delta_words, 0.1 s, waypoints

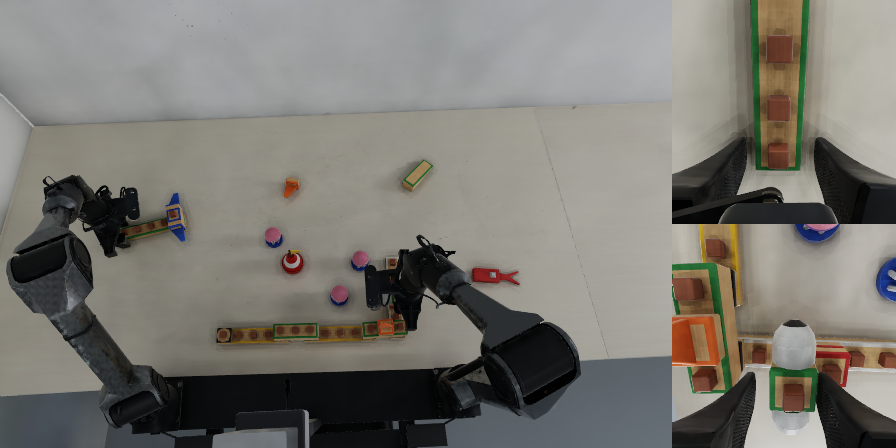R 145 934 231, -5 100 -2, -3 2 100, 45. L -513 995 404, 5 100 1, 27 0 -96, 51. Camera 1013, 1 92 40, 100 -1 0

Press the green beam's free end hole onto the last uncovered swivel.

R left 1 up 32 away 3 tipaway 1 open 1 L right 2 away 2 tipaway 0 open 1
